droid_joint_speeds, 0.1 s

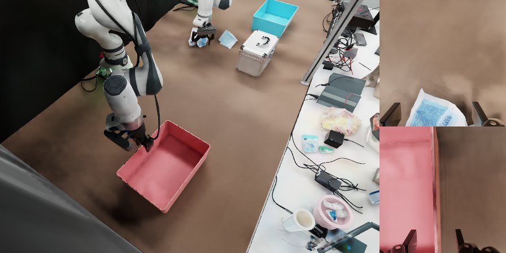R joints -16 22 -22 -122 19 145 42, 466 -886 98, 8 0 -100, -99 7 -8, 52. L joints -34 40 -30 -110 32 142 -36, 278 -24 18, -1 0 -100, -73 -68 1, 88. Camera 847 -1152 867, -29 49 -82, 86 52 1

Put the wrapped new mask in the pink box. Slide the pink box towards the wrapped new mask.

[0.00, 0.00, 0.00, 0.00, 0.00, 0.00, 0.00, 0.40, 0.00, 0.00, 0.00, 0.00, 0.00, 0.00, 0.00, 0.00]
